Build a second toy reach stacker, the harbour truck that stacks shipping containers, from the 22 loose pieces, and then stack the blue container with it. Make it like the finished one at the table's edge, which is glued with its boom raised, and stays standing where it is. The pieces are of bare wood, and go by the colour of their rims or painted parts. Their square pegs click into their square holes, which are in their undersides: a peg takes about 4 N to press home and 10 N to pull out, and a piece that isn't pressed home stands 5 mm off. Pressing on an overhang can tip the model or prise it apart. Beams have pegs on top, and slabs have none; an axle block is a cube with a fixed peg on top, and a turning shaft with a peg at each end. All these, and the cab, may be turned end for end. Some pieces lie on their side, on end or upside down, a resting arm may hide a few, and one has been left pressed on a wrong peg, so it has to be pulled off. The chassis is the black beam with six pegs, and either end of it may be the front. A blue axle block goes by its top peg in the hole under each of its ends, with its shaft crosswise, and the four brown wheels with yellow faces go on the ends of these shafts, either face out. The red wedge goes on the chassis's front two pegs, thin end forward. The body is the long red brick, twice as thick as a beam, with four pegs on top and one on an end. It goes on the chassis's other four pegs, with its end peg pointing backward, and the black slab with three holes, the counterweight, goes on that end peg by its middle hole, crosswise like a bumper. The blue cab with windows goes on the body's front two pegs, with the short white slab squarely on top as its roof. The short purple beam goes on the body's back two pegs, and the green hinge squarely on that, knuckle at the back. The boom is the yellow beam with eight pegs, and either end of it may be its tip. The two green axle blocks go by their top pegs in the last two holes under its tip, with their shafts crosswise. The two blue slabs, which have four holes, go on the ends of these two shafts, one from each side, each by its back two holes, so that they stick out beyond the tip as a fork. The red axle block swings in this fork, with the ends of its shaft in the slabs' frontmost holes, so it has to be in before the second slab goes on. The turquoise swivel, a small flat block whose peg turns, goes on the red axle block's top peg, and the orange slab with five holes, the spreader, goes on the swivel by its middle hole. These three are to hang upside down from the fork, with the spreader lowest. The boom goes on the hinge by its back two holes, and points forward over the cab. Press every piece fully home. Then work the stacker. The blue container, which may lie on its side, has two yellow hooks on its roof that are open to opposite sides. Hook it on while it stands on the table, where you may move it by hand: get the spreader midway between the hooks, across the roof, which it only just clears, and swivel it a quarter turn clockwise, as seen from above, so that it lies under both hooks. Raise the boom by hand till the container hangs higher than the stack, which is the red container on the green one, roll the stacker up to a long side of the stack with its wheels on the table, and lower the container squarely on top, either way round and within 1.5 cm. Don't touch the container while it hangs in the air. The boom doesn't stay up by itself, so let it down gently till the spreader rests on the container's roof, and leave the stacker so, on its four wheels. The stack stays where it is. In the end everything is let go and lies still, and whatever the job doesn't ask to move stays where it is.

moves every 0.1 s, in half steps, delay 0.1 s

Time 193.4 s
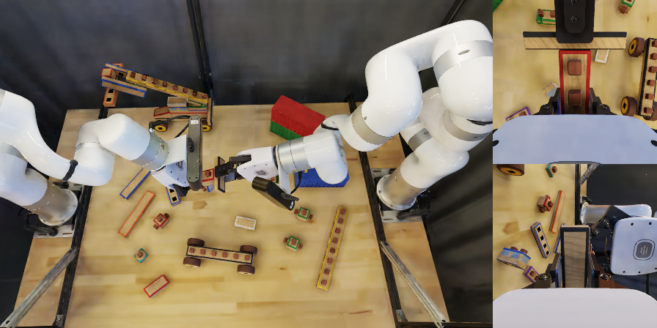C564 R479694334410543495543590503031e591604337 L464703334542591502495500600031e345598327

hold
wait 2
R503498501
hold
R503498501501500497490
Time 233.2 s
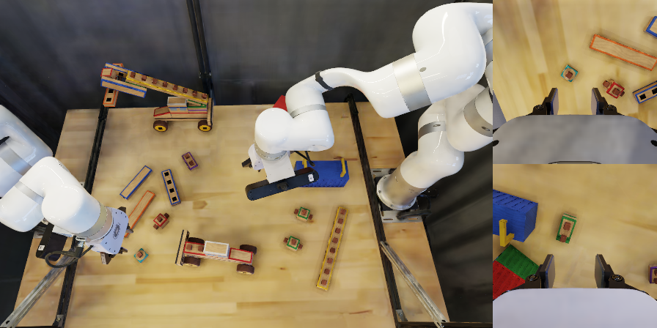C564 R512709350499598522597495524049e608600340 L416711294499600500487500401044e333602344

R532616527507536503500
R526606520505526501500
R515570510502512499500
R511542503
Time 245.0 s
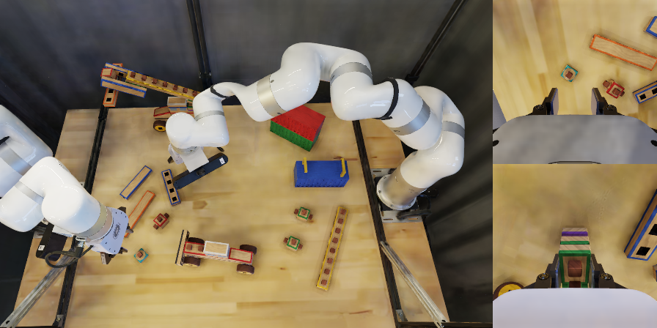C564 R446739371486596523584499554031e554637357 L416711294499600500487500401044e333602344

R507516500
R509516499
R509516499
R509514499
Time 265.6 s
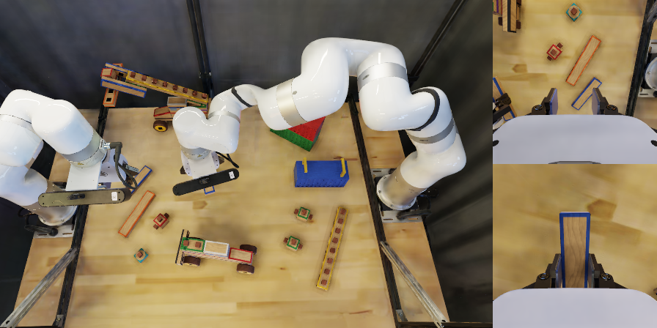C564 R464731349499600500595500531031e562623342 L414691326500600500600500505046e310609340

R502572499
R504550500
R502526499
R502514499
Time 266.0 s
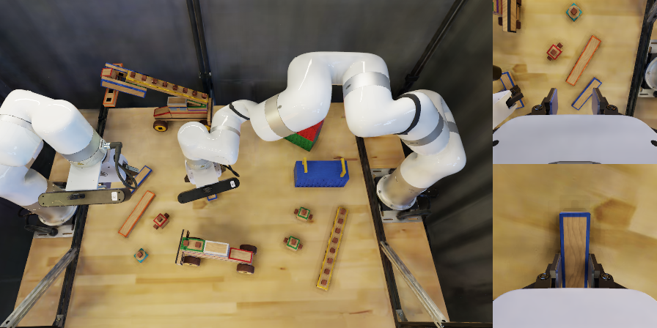C564 R464744349500600500595500531031e558628343 L414691326500600500600500505046e310609340

R499506498
hold
hold
hold
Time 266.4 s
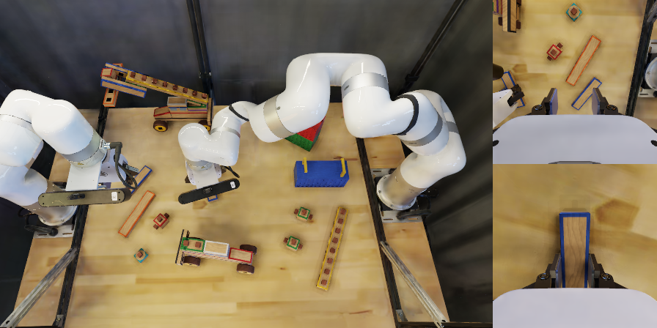C564 R464745349501600500595499531031e557629343 L414691326500600500600500505046e310609340

R502502499500500500518 L509522495504512495500
R502502499500500500518 L517542490508524493500
R502500499500500500514 L524582481514542496500
L539608475520558495500
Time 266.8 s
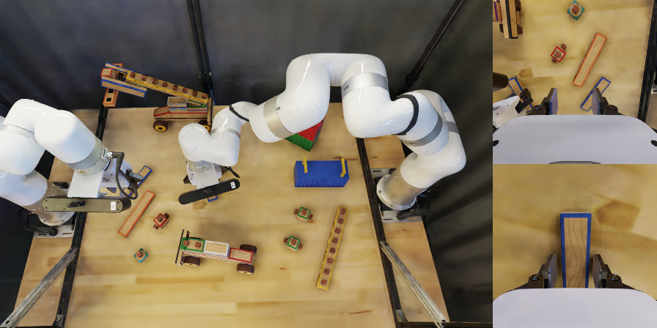C564 R464746349501600500595499531046e557629343 L418696325505600504599495491046e313608340

R507484500 L533626473525560499500
R514470501 L534626475525560499500
R550456503 L521620481521548504500
R589450505 L511610487517534506500
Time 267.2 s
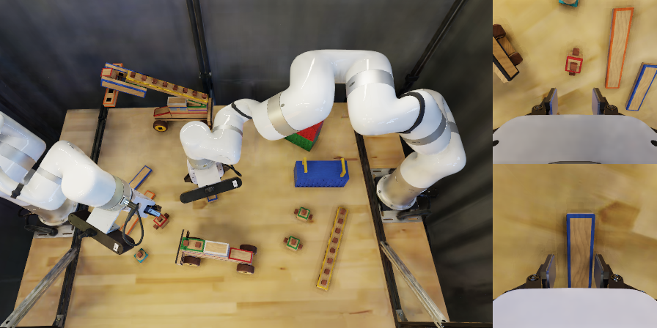C564 R467742349500600500595500531047e561625343 L429719319516597516585495448046e333600336

R615450506 L502576496509518504500
R625452507 L494546501503504505500
R631454508 L497518502
R631452508 L498506501
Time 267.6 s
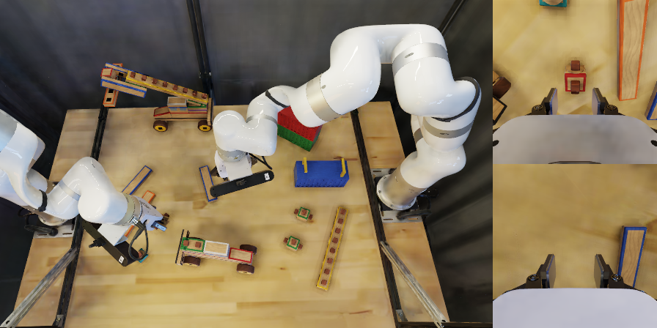C564 R490732350500600500595500531047e580610343 L430733318516597520578500438046e348598329

R630452507
R628452508
R628454508
R627454506
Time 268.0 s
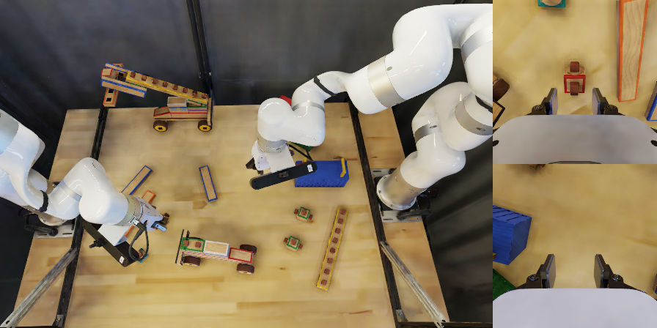C564 R517722352501600500595499531047e606601343 L430733318516597520578500438046e349598329

R624454505
R621454507
R589464505
R559474502
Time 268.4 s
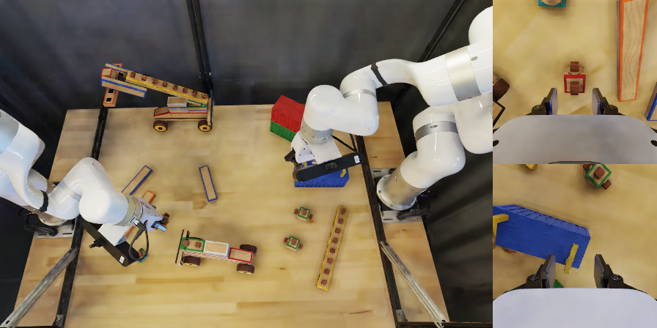C564 R543713353502600500595498531047e636603341 L430733318516597520578500438046e349598329

R529488501
R505496501
hold
hold
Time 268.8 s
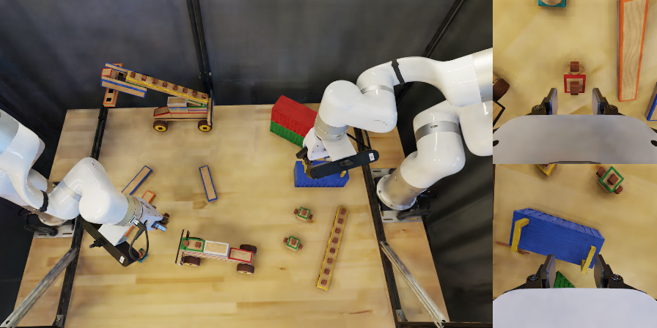C564 R548711353500600500595499531047e646606340 L430733318516597520578500438046e350598329

L500510500
L502520499
L497532499
L497536499
L495536503
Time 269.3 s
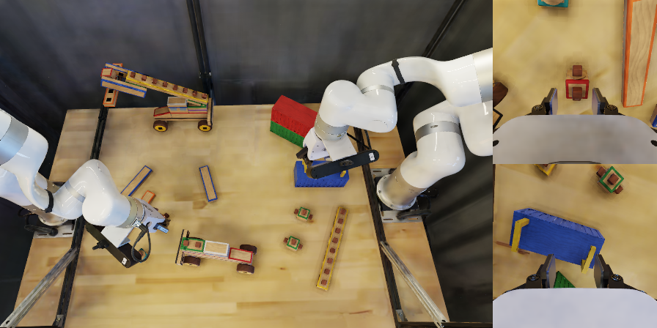C564 R548711353500600500595500531047e646606340 L430738317516597520578499438046e354599327

L497532502
L497522502
L498514501
L501506502502500499473
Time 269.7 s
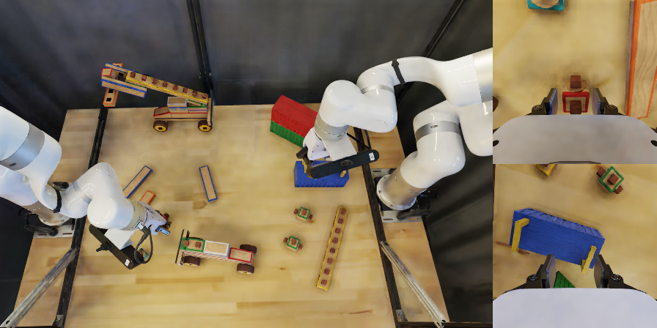C564 R548711353500600500595500531047e646606340 L430743317516597520578500438046e361600326

L499502503502500499473
L498500501500500500481
L500500500500500500488
L500500500500500500488
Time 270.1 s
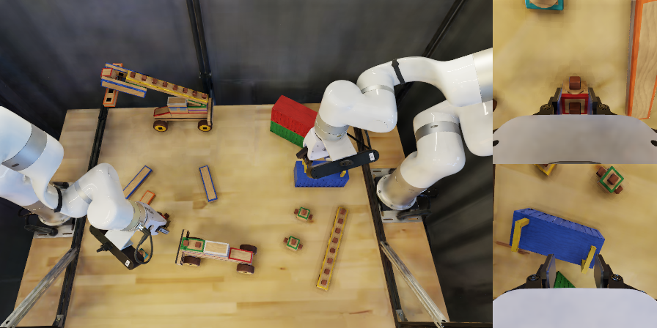C564 R548711353500600500595500531047e646606340 L430744317516596521578500438031e361600326

L500500500500500500488
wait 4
L500490500
L500480500
L513450499498512501490
L523426500498524504490
L554426501495542503490
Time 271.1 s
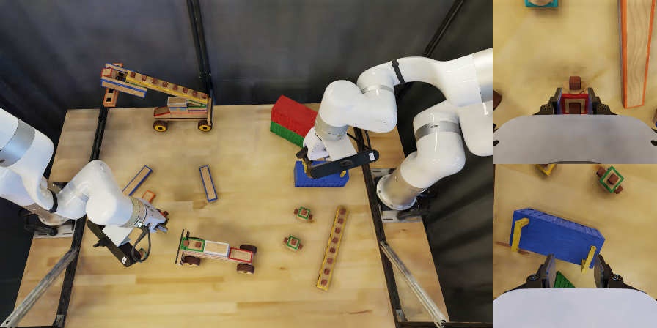C564 R548711353500600500595500531047e646606340 L430737318515597520574503432031e356599327

L549454501496534500490
L554460509497536502490
L540470504499536505490
L565480508495536503490
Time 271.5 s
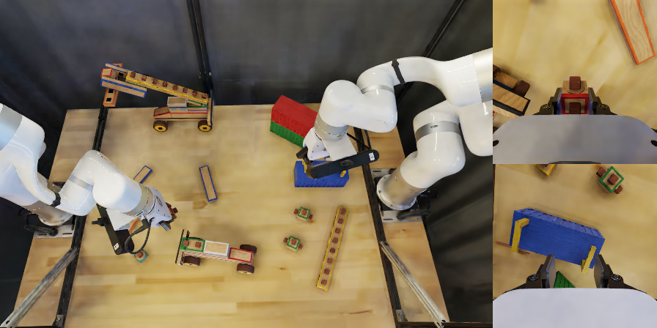C564 R548711353500600500595500531047e646606340 L440727319516598512549503413031e351599330

L557494506498540504490
L569494515498540504490
L558496507498540504490
L573498513497544499490
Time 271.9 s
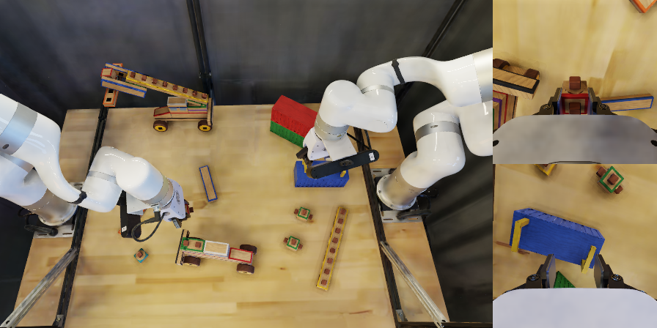C564 R548711353500600500595500531047e646606340 L451725319515599505521501402031e357599328

L562502507497542499490
L577500512497546499490
L562500507498542501490
L580502509498548497490
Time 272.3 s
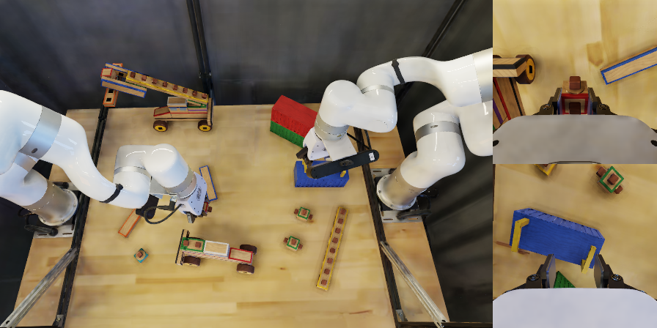C564 R548711353500600500595500531047e646606340 L466725322516599496483499401031e369602324

L559504502496542498490
L581506508495550496490
L600528504495578491490
L608548510495578487490
